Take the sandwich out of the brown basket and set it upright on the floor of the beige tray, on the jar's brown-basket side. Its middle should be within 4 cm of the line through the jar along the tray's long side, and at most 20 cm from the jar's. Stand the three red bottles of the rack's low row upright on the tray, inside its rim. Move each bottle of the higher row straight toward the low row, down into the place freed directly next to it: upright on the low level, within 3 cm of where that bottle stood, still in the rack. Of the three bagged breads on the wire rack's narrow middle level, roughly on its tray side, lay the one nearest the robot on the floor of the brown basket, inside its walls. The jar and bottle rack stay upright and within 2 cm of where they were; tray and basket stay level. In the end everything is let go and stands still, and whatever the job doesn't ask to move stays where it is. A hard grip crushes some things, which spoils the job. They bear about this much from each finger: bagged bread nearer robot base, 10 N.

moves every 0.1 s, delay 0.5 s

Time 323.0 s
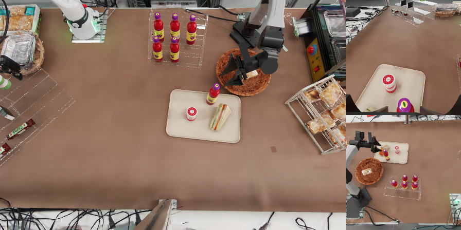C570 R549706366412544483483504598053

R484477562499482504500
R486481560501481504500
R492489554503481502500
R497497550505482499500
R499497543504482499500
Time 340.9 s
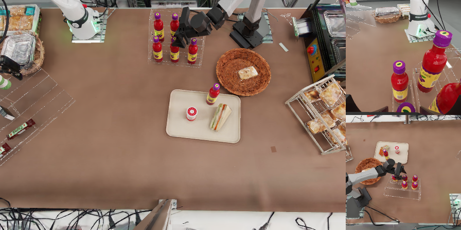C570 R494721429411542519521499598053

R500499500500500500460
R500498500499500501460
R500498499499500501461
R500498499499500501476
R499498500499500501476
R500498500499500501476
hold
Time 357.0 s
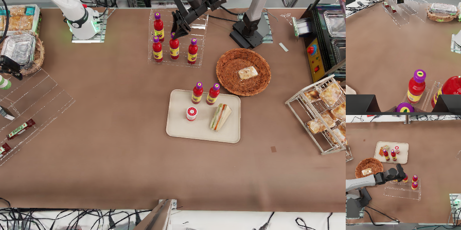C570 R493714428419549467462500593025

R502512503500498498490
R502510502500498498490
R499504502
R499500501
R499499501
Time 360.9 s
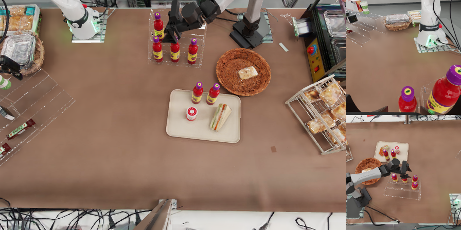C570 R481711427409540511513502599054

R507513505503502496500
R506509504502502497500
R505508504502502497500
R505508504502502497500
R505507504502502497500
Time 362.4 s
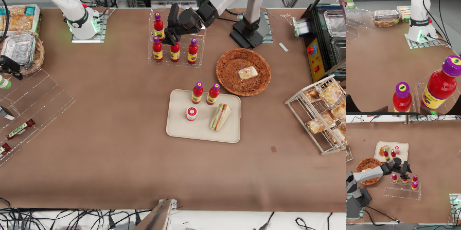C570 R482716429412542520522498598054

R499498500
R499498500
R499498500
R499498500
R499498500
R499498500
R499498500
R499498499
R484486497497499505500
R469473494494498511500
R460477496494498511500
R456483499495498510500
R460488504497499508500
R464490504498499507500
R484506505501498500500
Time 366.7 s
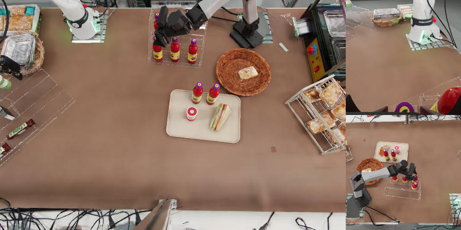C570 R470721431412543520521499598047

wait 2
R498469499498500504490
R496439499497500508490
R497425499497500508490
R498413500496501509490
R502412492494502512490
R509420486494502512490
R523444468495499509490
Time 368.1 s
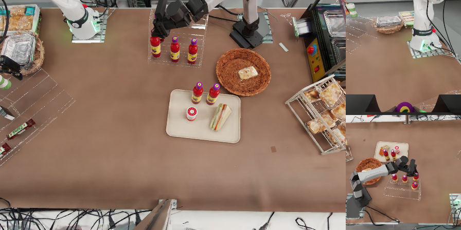C570 R470706428411541518520500598025

R529466432493495507490
R530475432495495505490
R529481433495495504490
R528482436495495504490
R518494450493497505490
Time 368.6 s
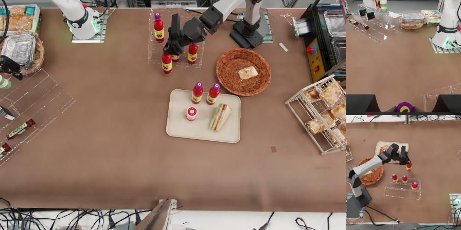C570 R485704399409542503503500600025

R509505464492500506490
R500513482492503506490
R494518491492504506490
R492515496493505506490
R492508496493505506490
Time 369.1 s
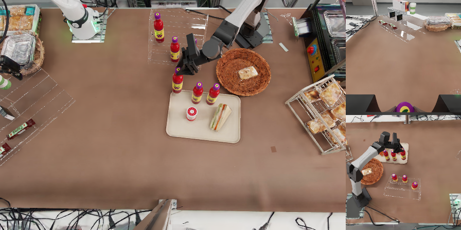C570 R499702370409540488488502599025

R491498494492505507490
R491491494491505507490
R493498500496503503490
R495509506502502499490
R496508506
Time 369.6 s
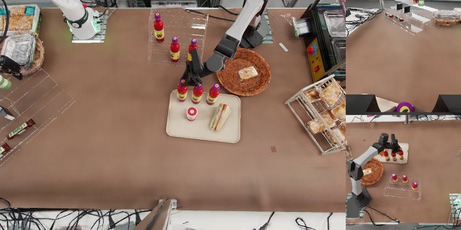C570 R503715364410542486484500599025

R497504503
R497500503
R496497502
R496497502
R496497502
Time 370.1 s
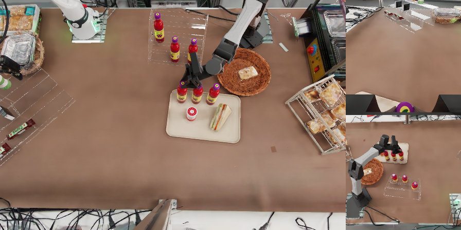C570 R503720365410542487485499599025

R497497502
R497497502
R497497501
R498497501
R498497501
R498497501
R498497500
R498497500
R499497500
R500497499
R501497498
R501497498
R501497498
R501497499
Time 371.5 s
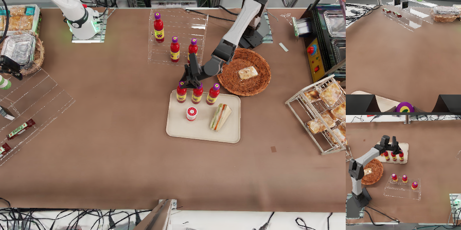C570 R502721366411543488486498599025

R501497498
R501497498
R500497498
R500498499
R499498499
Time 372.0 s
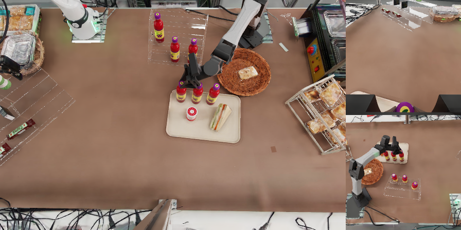C570 R502721366411543489486498599025

R500498499
hold
R500498499499499501529
R499498500499500501529
R499499500499500501528
R501500499499499500507
R501501500
R502502500
R502502500
R503502500
R502503501
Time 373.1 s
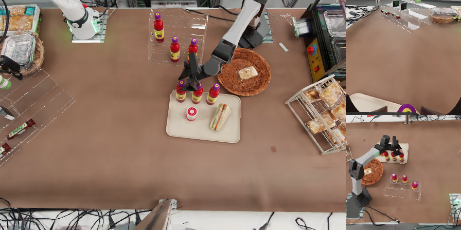C570 R502720366410542489487498599055

R508479500498500501500
R513455500495502503500
R520453507496500502500
R527453513498498500500
R515456527498494502500
R501467540498490502500
R490484557502487500500
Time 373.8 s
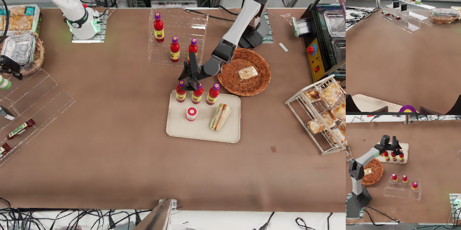C570 R502719366410542489487499599053

R479489568503487500500
R479488573503487500500
R484485569503485500500
R490489566504483498500
R494496566505483496500
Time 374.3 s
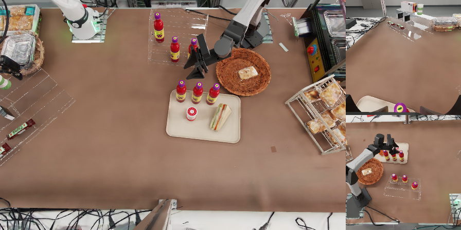C570 R507703374410538481481505598053

R491488566505483498500
R489479565504483500500
R488487564504484497500
R487495564504485495500
R489496555503487495500
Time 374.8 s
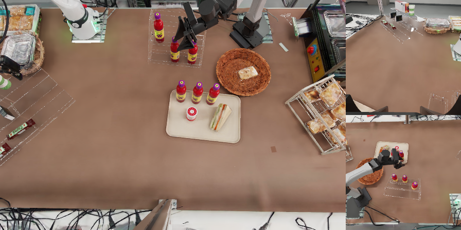C570 R496698408412540475474502596053

R491499547503489495500
R492503532502491495500
R492505521502494494500
R500522508501495490500
R506537501501496487500
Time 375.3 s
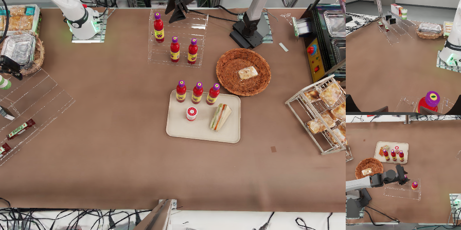C570 R487690441413539469466499594053

R508539498500497487500
R507536498500498488500
R506532498500498489500
R504527499500499490500
R504527499500499491500
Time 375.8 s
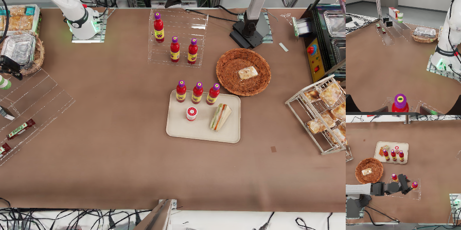C570 R483686454414538466462497593053

R504527499500499491500
R504524499500499492500
R503518500500499493500
R502508500500500497500
hold
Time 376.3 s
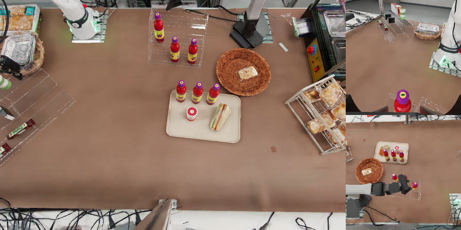C570 R484689454416541465461498592053

R499495501
R499495501
R499495501
R499495501
R499496500
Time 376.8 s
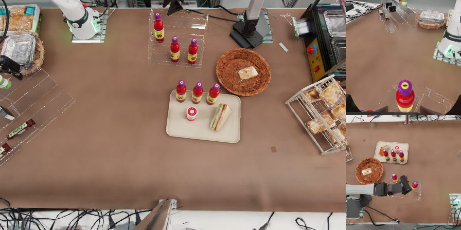C570 R485697453420548464460502592053

R499496501
R499496501
R499496500
R499496500
R499496501
R499496500
R499496500
R499496500
R499496501
R500497500
R500497500
R500498500
R500498500
R485485498500502506500
R471472494500503511500
R462478491500503511500
R457488488499502508500
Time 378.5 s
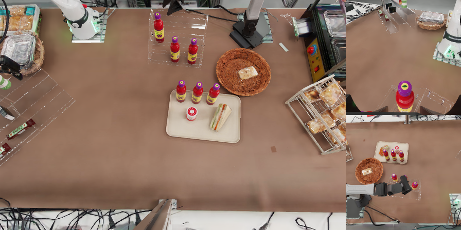C570 R485697453420548464460502592053

R460502485499501504500
R465511486
R483528491500499494500
R499541495501498488500
R504535497501498489500
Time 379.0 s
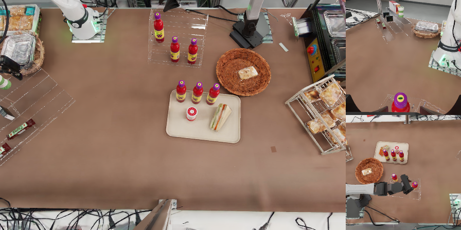C570 R479690453415540466462498592053

R504534497501498490500
R503530497500498491500
R503528497500498491500
R502526497500498492500
R502524497500498492500
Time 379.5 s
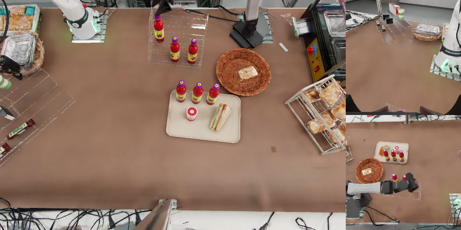C570 R472694450415540466462498592053

R502523497500498492500
R503519497500499494500
R502510498501499496500
R501501499
R500497499
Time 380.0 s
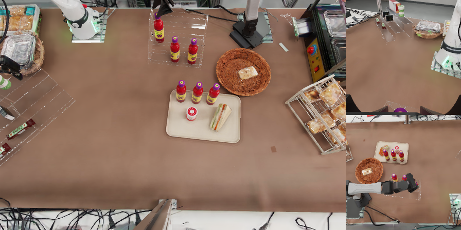C570 R472696450416542466462499592053

R499496499
R498495499
R498495498
R498495499
R498495499
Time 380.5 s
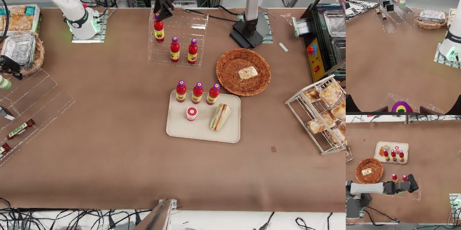C570 R473703450420549465461502592053

R498495499
R498495499
R498495499
R498497499
hold
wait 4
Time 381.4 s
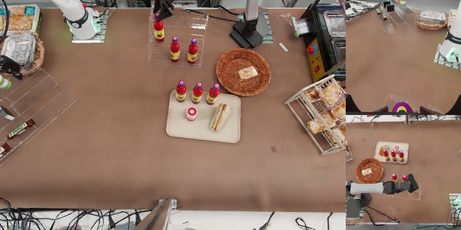C570 R473702450420548465460501592053

hold
R500499501500500501460
R500499501500500501460
R500499501500500501461
R500499501500501501476
R500499501500501501476
R500499501500500501476
hold
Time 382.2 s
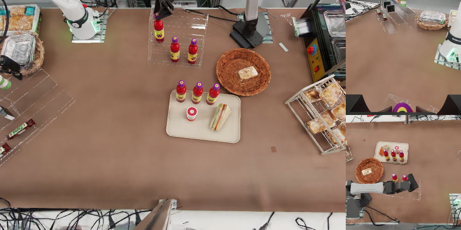C570 R473702449420548465460501592033

hold
R499477501500500503490
R498454501499500506490
R499441501499501506490
R499434502499501507490
R497444496499504505490
R498460492498506502490
R494480471498506499490
R491492451497505498490
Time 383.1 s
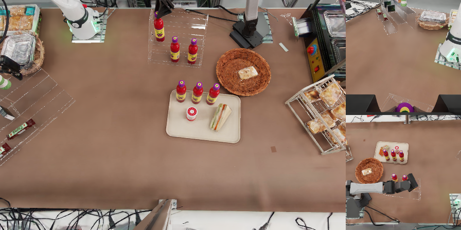C570 R473698449420548464460501592025

R486492442496503502490
R483485442495501506490
R487494467495502508490
R490501489496503509490
R492513507497502509490
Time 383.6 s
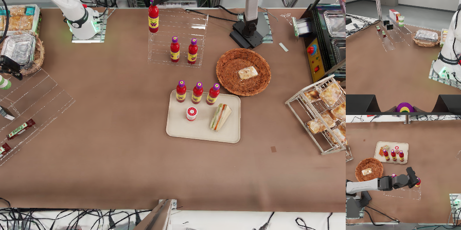C570 R470679445415540467463497593025

R495519518498501509490
R497509521498501511490
R496496521497501514490
R493489512497500515490
R491491504496499514490
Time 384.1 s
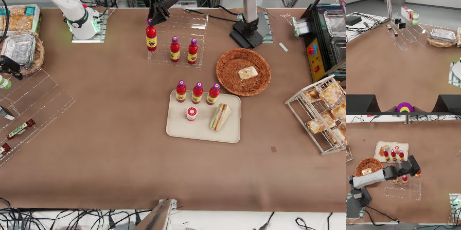C570 R468689424418542462458500591025

R492490499497498513490
R494491499497498511490
R494489499497498510490
R494488499497498509490
R499496500498499504490
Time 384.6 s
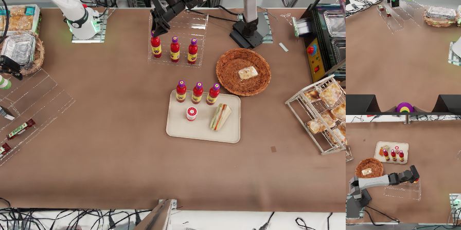C570 R469714431420549466461500592025

R505507502500499498490
R505505502
R503501502
R502499502
R502499502
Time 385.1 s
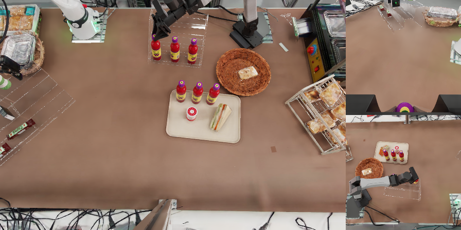C570 R469719431419547465461500592025

R502499502
R502499502
R502499501
R502499501
R502499501
R502499501
R502499501
hold
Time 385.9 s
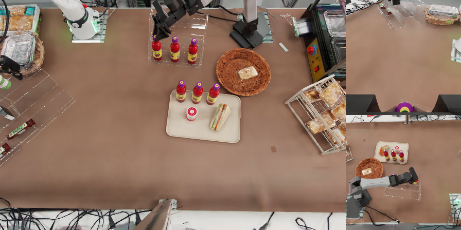C570 R470721431419548465460500592025

hold
hold
hold
hold
hold
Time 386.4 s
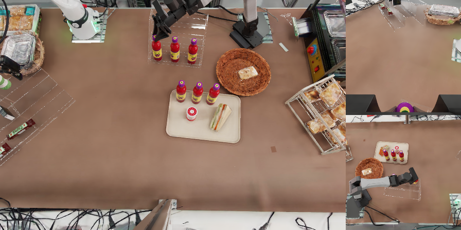C570 R470721431420548465460500592025

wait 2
R501500501500500500529
R501500501500500500529
R501500500500500500528
R500500500500500500508
hold
R500502500
R500502500
R500502500
R499478500499500502500
R499454500499500504500
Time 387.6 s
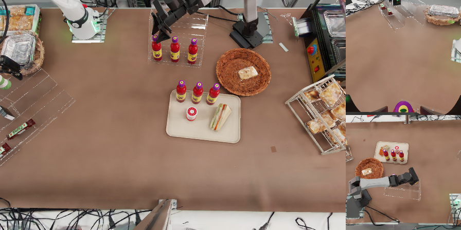C570 R470720432419548465460500592054

R507442499499502503500
R513432498498504504500
R537445495500505499500
R556466494502506493500
R566462488502505492500
R567455486501505494500
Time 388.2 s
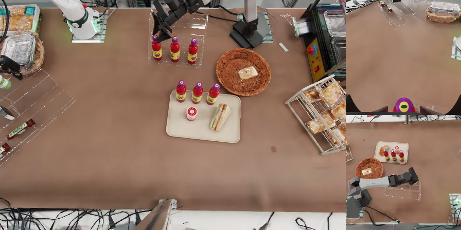C570 R471718432421550465460501592054

R565454488501505494500
R563453490501506495500
R553456491500505497500
R546461492500505498500
R531466495499504500500
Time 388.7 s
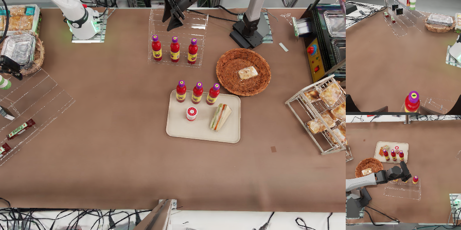C570 R488695429419548466461500592054

R520469495498504502500
R507498497501502497500
R500525497504500492500
R497528498504500492500
R496525498504501493500
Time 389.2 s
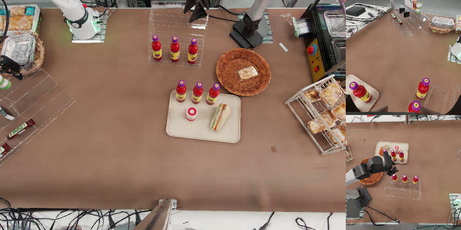C570 R510676424420549465460501592054

R495518497503501495500
R494512496502501496500
R493512497502501497500
R493512497502501497500
R494510497501501497500
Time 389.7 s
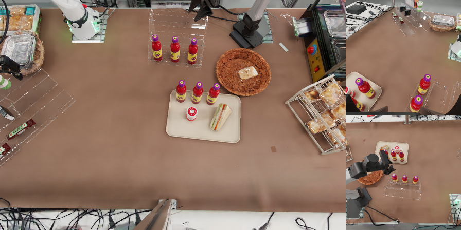C570 R515675423421551466460501592054

R496506498
R498501499
R499497499
R500496499
R500496499
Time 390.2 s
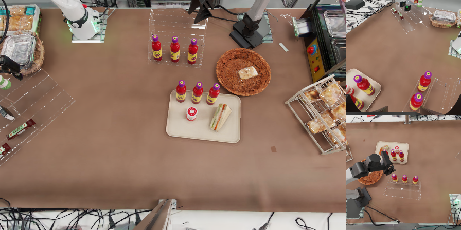C570 R514678423423554467460500592054

R500496500
R499496500
R499497500
R499496500
R499497499
R500498500
hold
